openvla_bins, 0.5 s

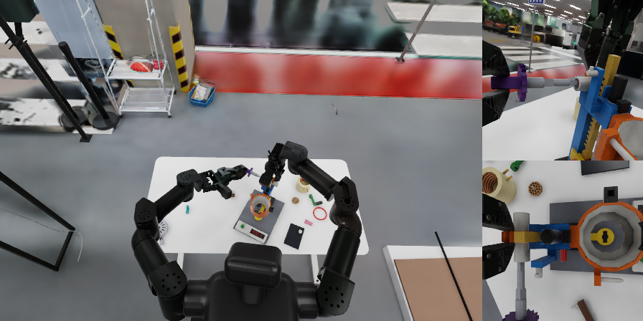R 159 90 1344, 4 46 89, -88 -40 25, 15. L 25 51 1395, 80 -21 56, -19 80 57, 16. Camera 1399, 2 -56 -83

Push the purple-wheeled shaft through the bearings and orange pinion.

128 128 128 128 128 128 0 136 131 126 128 128 128 0
